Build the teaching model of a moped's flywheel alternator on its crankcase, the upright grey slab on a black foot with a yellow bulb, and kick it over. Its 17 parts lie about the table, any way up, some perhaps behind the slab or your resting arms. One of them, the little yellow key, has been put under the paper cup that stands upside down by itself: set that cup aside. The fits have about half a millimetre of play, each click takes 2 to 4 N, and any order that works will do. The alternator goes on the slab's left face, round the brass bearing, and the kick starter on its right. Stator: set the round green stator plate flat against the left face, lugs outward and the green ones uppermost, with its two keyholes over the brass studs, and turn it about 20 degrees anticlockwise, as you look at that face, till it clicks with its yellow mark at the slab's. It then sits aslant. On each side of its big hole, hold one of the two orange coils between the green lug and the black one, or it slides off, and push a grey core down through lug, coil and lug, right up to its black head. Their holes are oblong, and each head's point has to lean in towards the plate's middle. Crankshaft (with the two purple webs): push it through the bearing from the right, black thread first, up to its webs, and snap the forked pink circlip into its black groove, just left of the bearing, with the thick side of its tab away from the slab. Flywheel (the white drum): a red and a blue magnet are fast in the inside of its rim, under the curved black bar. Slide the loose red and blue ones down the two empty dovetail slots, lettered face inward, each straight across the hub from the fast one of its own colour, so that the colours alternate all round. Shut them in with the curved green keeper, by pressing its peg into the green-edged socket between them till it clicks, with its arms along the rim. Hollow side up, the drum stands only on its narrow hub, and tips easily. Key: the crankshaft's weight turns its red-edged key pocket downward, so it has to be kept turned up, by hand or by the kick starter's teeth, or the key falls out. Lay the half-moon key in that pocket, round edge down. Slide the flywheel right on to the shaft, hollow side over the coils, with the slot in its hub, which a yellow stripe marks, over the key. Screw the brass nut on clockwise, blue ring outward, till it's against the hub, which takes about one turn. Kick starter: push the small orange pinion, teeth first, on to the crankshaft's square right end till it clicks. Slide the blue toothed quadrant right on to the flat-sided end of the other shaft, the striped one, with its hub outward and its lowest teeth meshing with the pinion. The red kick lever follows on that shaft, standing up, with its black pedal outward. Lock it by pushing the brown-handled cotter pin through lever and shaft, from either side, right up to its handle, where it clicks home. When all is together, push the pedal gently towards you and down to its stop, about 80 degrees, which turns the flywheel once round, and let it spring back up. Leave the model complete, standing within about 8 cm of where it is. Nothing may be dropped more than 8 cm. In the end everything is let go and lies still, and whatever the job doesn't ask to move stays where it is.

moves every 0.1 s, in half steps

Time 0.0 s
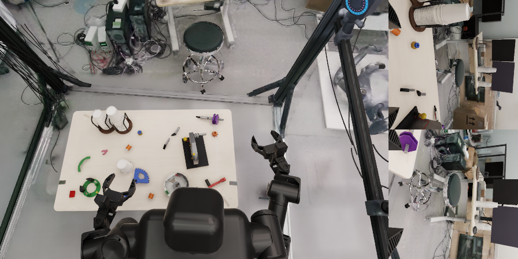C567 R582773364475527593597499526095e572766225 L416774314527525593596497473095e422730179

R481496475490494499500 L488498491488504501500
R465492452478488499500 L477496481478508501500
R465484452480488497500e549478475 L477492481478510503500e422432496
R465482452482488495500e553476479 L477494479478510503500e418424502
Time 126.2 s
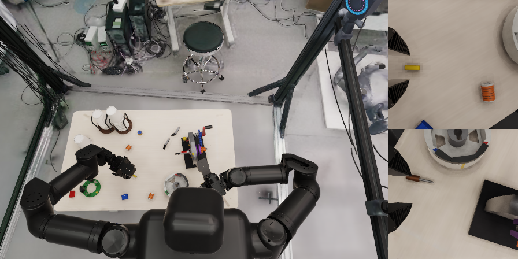C567 R510801299484598511590510542037e602724292 L412812320523596487449500414033e367703266

R481540477491518485500
R476544467487516487500e450524529
R489524481492508494500e471498524
R494518492496506494500
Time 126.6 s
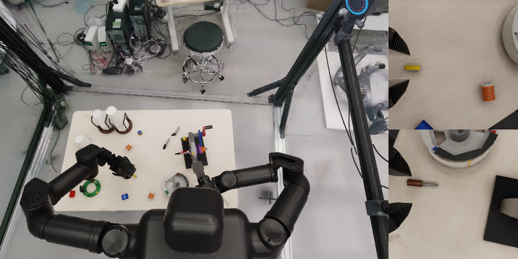C567 R506807295492599506594506533037e594728297 L412812320523596487449500414033e367703266

R491520487496508494500
R489522481494508494500
R493518486494506494500e475498519
R493514490496506496500e475488523
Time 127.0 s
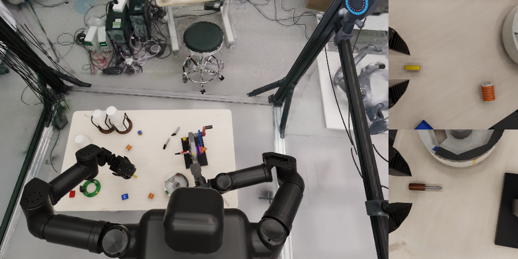C567 R504811292496600503596503527037e589730299 L412812320523596487449500414033e367703266

R494512496498504496500
R496514492498504496500
R494512492498504496500
R495512490496504496500e479490517
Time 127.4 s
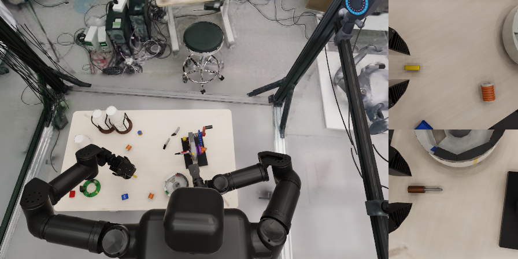C567 R503813291498600501597501524037e586730300 L412812320523596487449500414033e367703266

R498506494e485486517
R502502502
hold
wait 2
R500506500 L502506500
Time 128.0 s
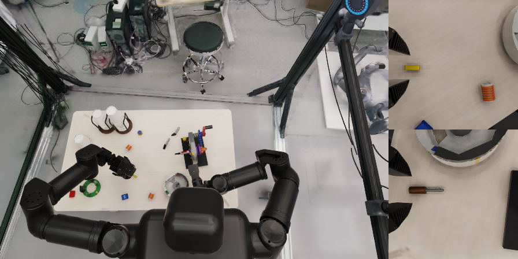C567 R503814290499600501597500523037e584729302 L412812320523596487449500414033e367703267

R500512500 L504512498
R500516500 L502514498
R500516498e489488513 L500514498500498500500
R500516498e487484515 L500516498
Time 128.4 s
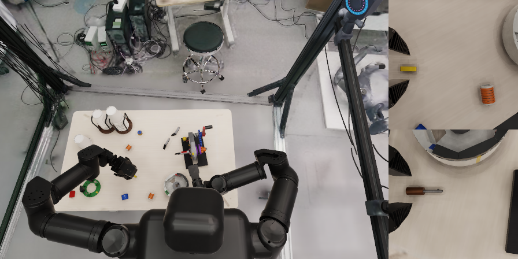C567 R503817290499600501597501523037e583728303 L413815320523596487449501414033e368704268

R502514502502498500500 L500516496
R502514500 L500514496
R502514500 L500514498500498502500
R500516498e490494507 L500514498
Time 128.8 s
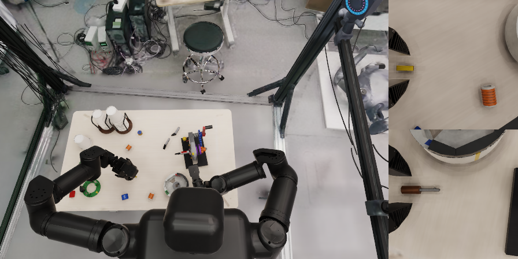C567 R503820291499600501597501524037e582728304 L413818319523596487449500414033e368704269

R500516498498498500500e487494509 L500514498
R502514500 L500516498
R502512502 L500512498
R500512498 L500512498
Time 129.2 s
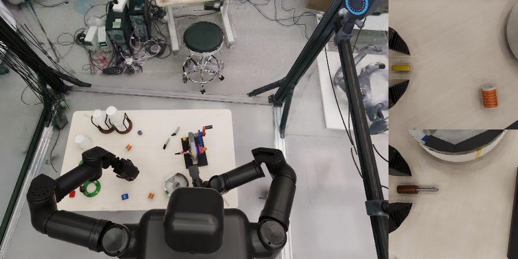C567 R503822291499600501597501524037e581727305 L414820319523596487449500414033e369705270

R500514498 L500514498
R500510498 L498510498
R500506498 L498508500
R498506498 L500506502
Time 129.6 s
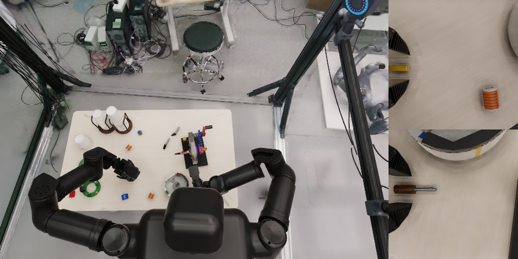C567 R503824291499600501597501524037e580728305 L414822318523596487449500414033e369706271

R500506496500498500463e492496506 L498504500500498500467
R500504498500498500464e492494506 L498502500500498500467
R500500500500500498473 L498502500500498500477
R500498498500500500489 L496502500500500502494
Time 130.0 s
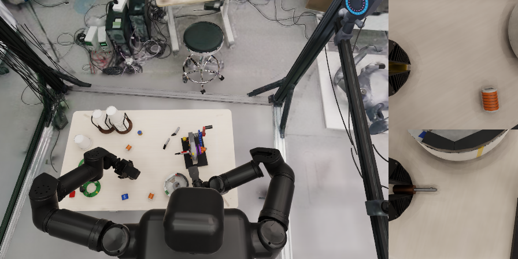C567 R503825291499600501597501525013e580727305 L415822318523596487450500414007e369706272

R500500500500500500489 L496502500500500502494
R500500500500500500489 L500500500500500500494
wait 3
R508484508500500502490 L512484507498496502494
R515470519500500506490 L523466513494492502494
R528468538499502510490 L547458527494490500494
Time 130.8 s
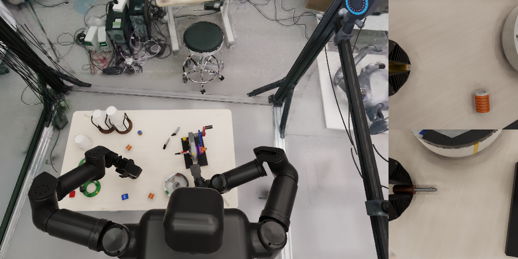C567 R505821293496600500597503525013e584724305 L418819319523596484453497412007e370705273

R535474548497502512490 L556462535492486502494
R539478552497502512490 L560468531490488501494
R537478556499502512490 L558466533492488504494
R539478558499504514490 L558464533490486503494
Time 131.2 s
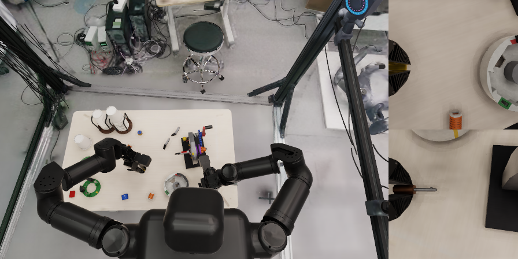C567 R512817302487599498596513524013e594716302 L429812325523595479463489408007e373704280

R539476560497504514490 L562462533490486501494
R528482544500502508490 L539474524496492502494
R524480545500502508490 L537474522496492502494
R525474547497502514490 L549468525490486501494
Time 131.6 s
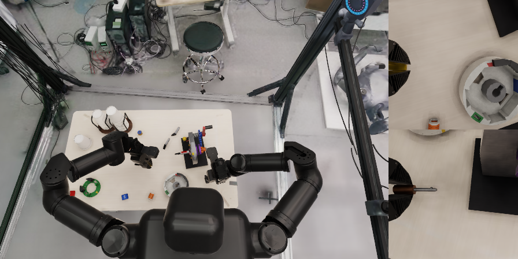C567 R518813310479598496595522523013e601710299 L438807329524594475471482406008e378703288

R534470568499504514490 L562458533490486501493
R524480543499502510490 L537472526496490502493
R520478543499504510490 L537474524496490502493
R519472549497502514490 L547468525492486504493
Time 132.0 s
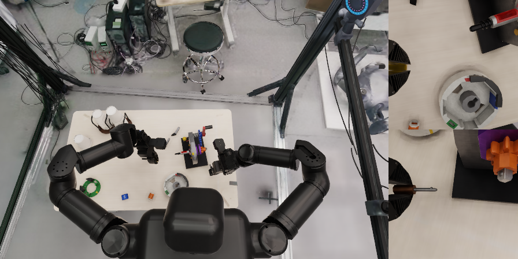C567 R522808319470595494593531521013e605705297 L448801333525593472480476405008e383702295

R524464569499504516490 L562460531490488503493
R517476547499504510490 L539472524494492502493
R514478545499504512490 L539474524496490502493
R507470548497502518490 L549472527492484504493
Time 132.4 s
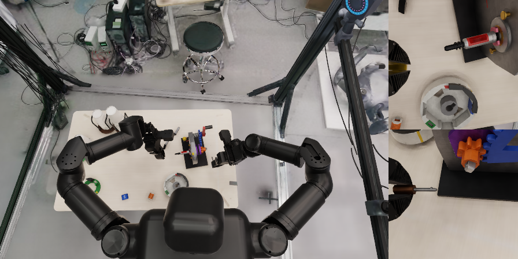C567 R524803328460591493589541519013e606702296 L457796338525591468489470405008e391701302

R514464571499504518490 L564464532490486501493
R511476549499502510490 L539476524494490502493
R501482546497502512490 L541480524494488502493
R491478550495502520490 L555480525490484501493
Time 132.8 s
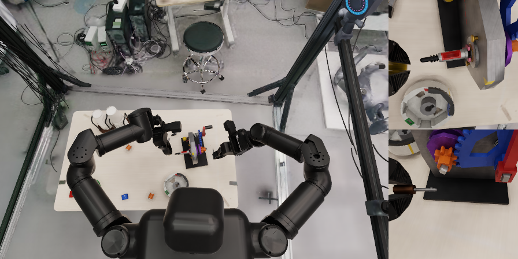C567 R525798339449586491584552516013e604701298 L467791342527589464498464407008e400700309

R494474568497504520490 L568476530488482501493
R500484542499504512490 L541486520492488502493
R488492541497504514490 L541496518492488502493
R476496541495502520490e462508528 L547502519488484503493
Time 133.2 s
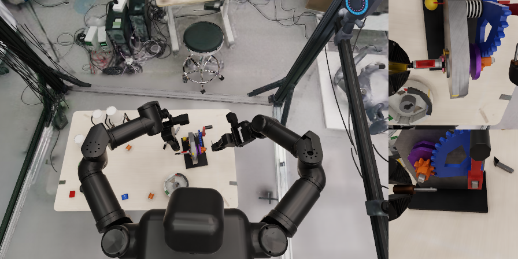C567 R522794348438578490577562513013e599702302 L478789346530587461507457410008e410701314

R475498547497502520490 L553500517490486503494
R490502528497502510490 L529500514494490502493
R489508515498502506490 L516508505496494500493
R479510511498500508490 L510514499
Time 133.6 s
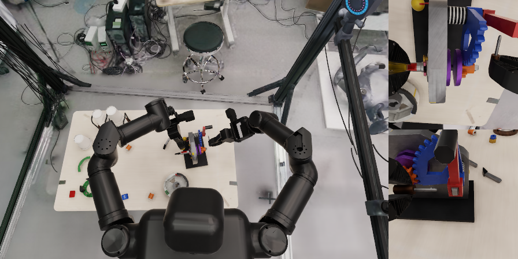C567 R518795354432572490571569512013e593704306 L484790348531586459513453413008e418703317

R479512511500500506490 L510514495498498500493
R485510509500502504490 L508510496
R488508505 L504504498
R488510501 L502500500
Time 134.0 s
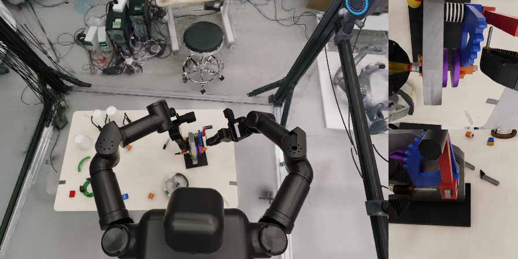C567 R515797355430571490570571511013e590706307 L485792347531585458513453413008e419704317

R488510499
R488510499
R490508499
R494504500
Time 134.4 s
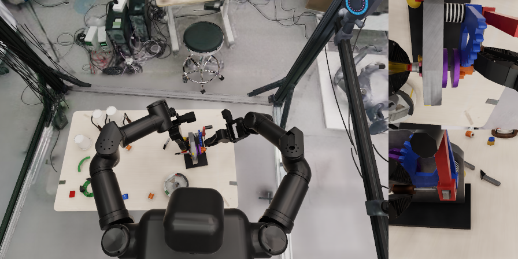C567 R513798355430571490570571511013e589708308 L485792347531585459514453413008e419704317

hold
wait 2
R498500502498500502490
R496500504498500504490
R498500504
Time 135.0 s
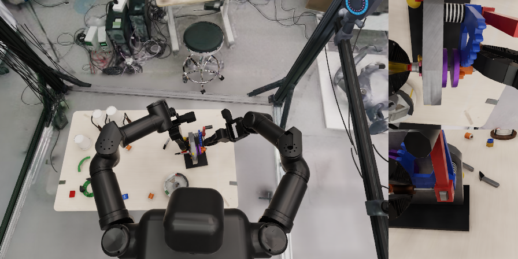C567 R513798355429569490569572510013e588708308 L485792347532585459514453413008e419704317

R502502504
R500500504
R500500504
R500500504
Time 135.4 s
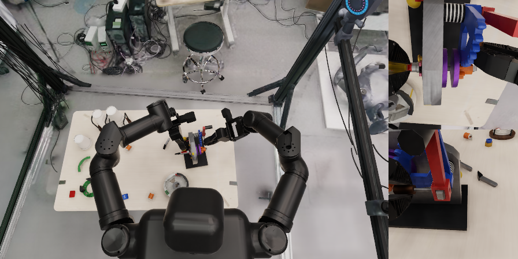C567 R513798357429569490569572510013e587708309 L485792347532585459514453413008e419704317

hold
R500500502
R500500502
R500500504
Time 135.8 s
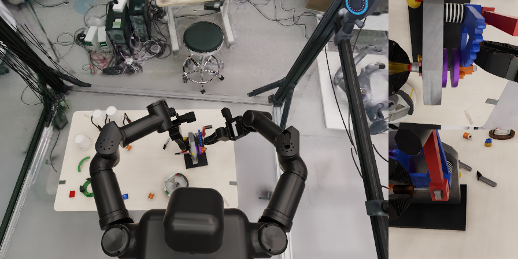C567 R513798357429569489569572510013e586708309 L485792347532585459514453413008e419704317

R500500506
R500500506
R498500504
R498500504
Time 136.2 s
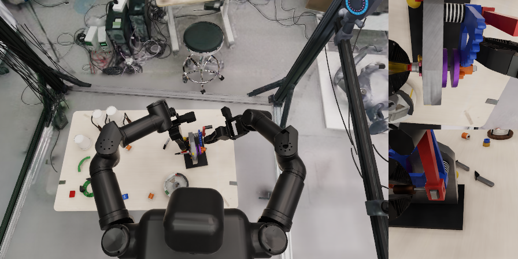C567 R513798359429569490569572510013e584709310 L485792347532585459514453413008e419704317

R498500508
R497500510
R497500510
R498500506
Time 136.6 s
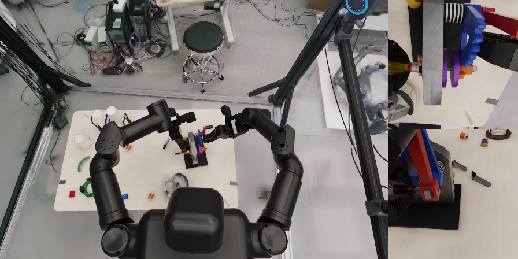C567 R512799361429569490569572510013e582709311 L485792347532585459514453413008e419704317

R498500504
R500500502
R500500504
hold
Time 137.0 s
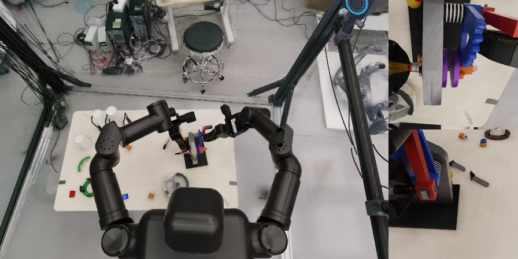C567 R512798362429569490569572510013e580709312 L485792347532585459514453413008e419704317

R498500504
R498500504
R500500506
R500500506
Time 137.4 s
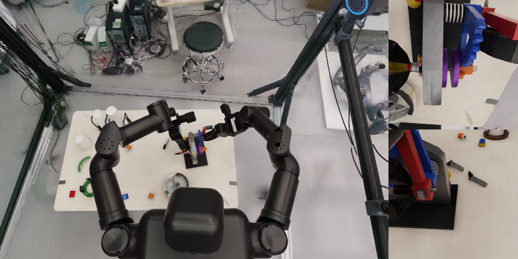C567 R512798363429569490569572510013e578709312 L485792347532585459514453413008e419704317

R498500506
R498500506
R500500506
R500500506
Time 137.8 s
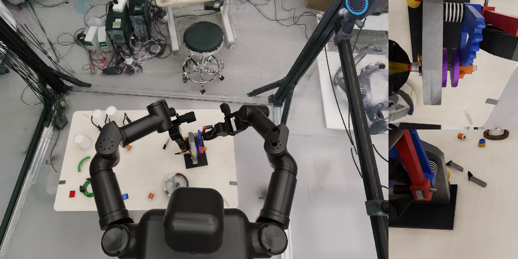C567 R512798364429569489568572510013e576710313 L485792347532585459514453413008e419704317

R500500504
R500500504
R500500504
R500500504
R500500504
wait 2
R500500504502500500516 L500504500498498500493
R500500504502500500516 L500506498498496498493
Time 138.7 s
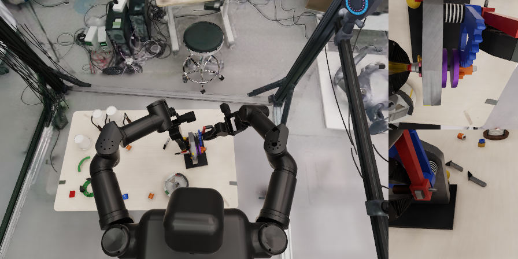C567 R512799364429569489569572510018e576710313 L485792348532585458514452413008e419705317

R500500502500502500514 L500508496
R498498500500502502507 L498506496
R500494496 L500504496
R508492492 L500504498
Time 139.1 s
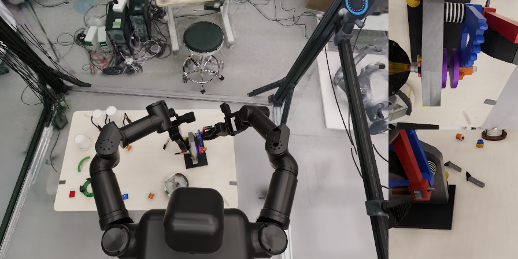C567 R512798364428569490568572510028e577709312 L485793347533585458515452414008e418705317

R512490493 L498504498
R512488495 L498504498
R508492494
R508492494
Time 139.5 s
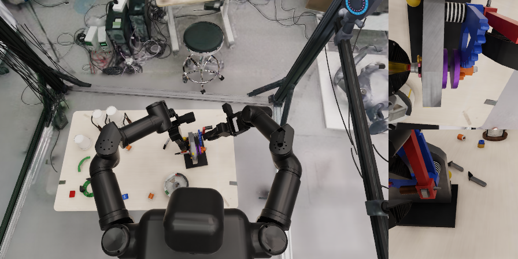C567 R514797363428569490568572510028e581708312 L485793347533585458515452414008e418706316

R508490494 L500502498
R512488495 L500502498
R512488493 L500502498
R512488493
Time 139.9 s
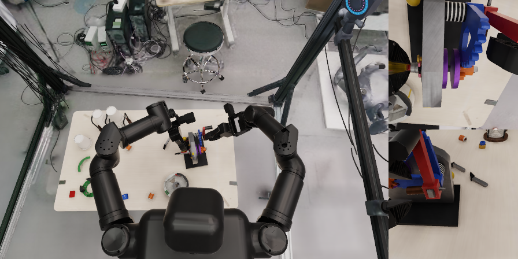C567 R516795362428569490568572510028e583707311 L485794347533585458515452414008e418706316

R510490493 L500502498
R510488493
R508492494
R506494498 L500502498
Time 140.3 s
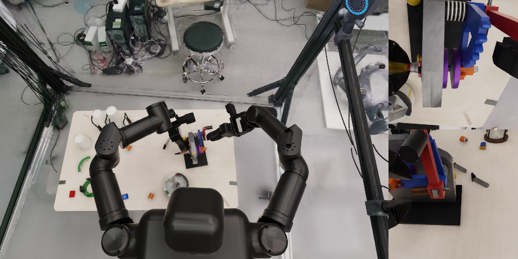C567 R517794361428569490568572510028e586706310 L485794346533585458515452414008e418706316

R502498498 L500504498
L500504498
L500504498
L500504498
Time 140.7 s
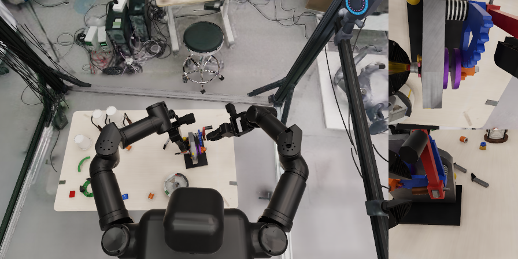C567 R517794361428569490568572510028e586706310 L485795346533585458515452414008e418706316

L500504496
hold
hold
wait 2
L500500500500500500516
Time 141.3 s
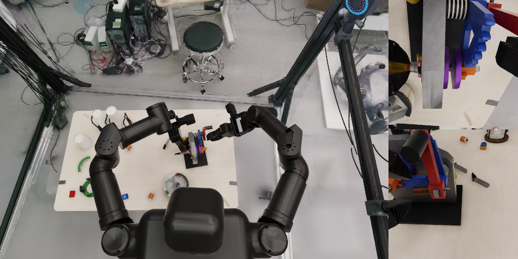C567 R518793361428569490568572510028e586706310 L485795346533585458515452414008e418707316

L500500500500500500516
L500500500500500500514
L500500500500500500506
hold
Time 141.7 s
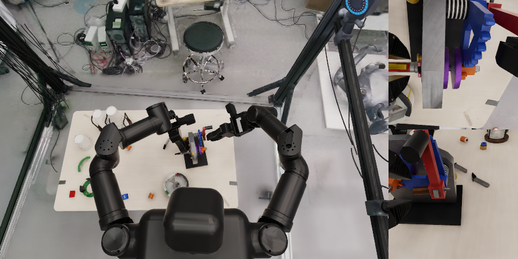C567 R518793361428569490568572510028e586706310 L485795346533585458515452414022e418706316

hold
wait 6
L496486508
L489472515
L473462519506496500500
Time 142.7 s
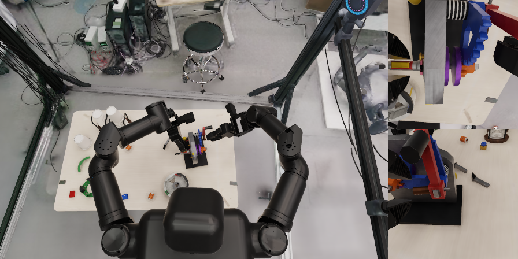C567 R518793361428569490568572510028e586706310 L484792347533585459515452414022e416705316

L461462514510492501500
L448474495518486501508
L441484483526482501508
L455490480516486499506
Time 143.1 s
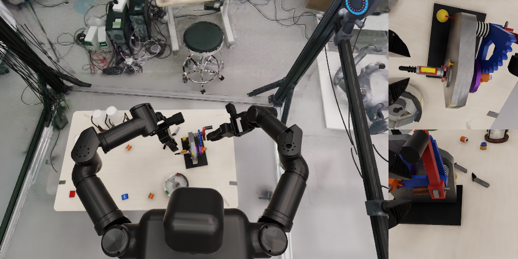C567 R518793361428569490568572510028e586706310 L473788347536590474525464410028e400702309

L459498476514490499500
L447506475518486501500
L436506470518484501500
L440508469518486499500
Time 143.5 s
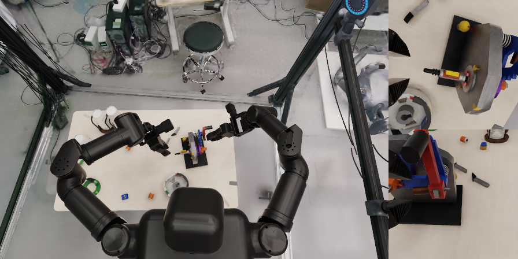C567 R518793361428569490568572510028e586706310 L462789342538592490535476409030e386703298

L438512469518486499500
L436514466516486501500
L459508476510492501500
L459508478508492500500
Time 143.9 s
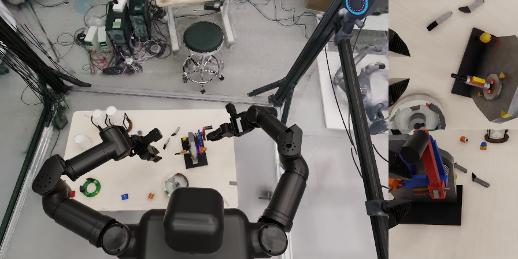C567 R518793361428569490568572510028e586706310 L451791337538593503542485411030e375703283

L447514477512488501500
L432520468514484501500
L457514474508490500500
L455514474506492502500
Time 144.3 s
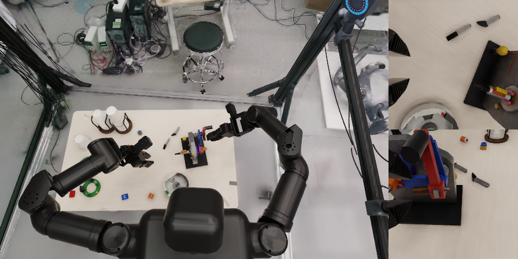C567 R518793361428569490568572510028e586706310 L440793333536592514550493414030e368703270

L447514475510490503500
L432520468510484503500
L457514476506490500500
L455514476504490502500
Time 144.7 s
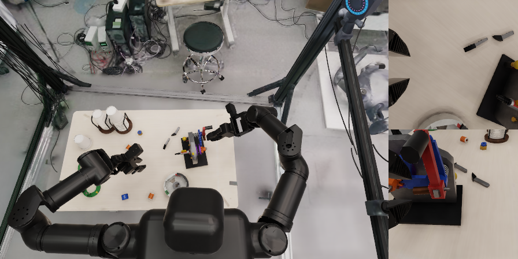C567 R518793361428569490568572510028e586706310 L429796329533591523557499418030e365701257

L445514473504488504500
L432520466504486506500
L457514478504490502500
L457514476500490504500
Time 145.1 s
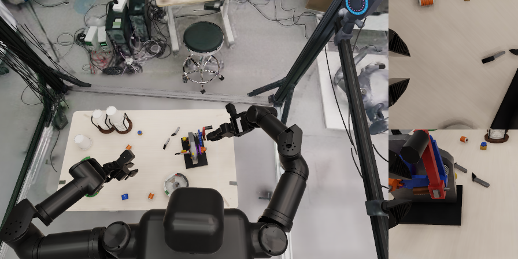C567 R518793361428569490568572510028e586706310 L418799324529592528564503423030e364699246

L445516473498488506500
L432520468498486506500
L453514479498490504500
L451514477494492506500
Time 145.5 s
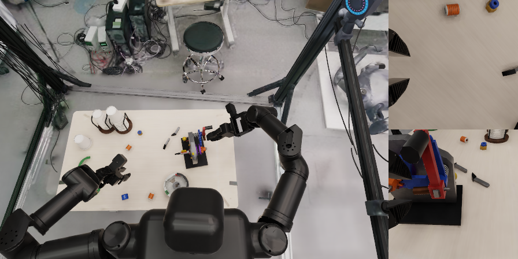C567 R518793361428569490568572510028e586706310 L407802319523593528569505428030e364697240

L443514475494492508500
L428516470492488508500
L453512477494492504500
L449512477494492506500
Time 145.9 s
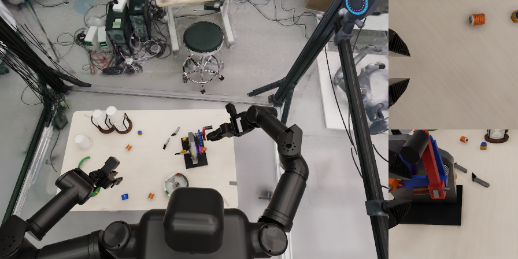C567 R518793361428569490568572510028e586706310 L396804314518595525573505432030e364695236

L441514473490492507500
L428518468487492509500
L451510481494494506500
L451510479492494506500e503504486
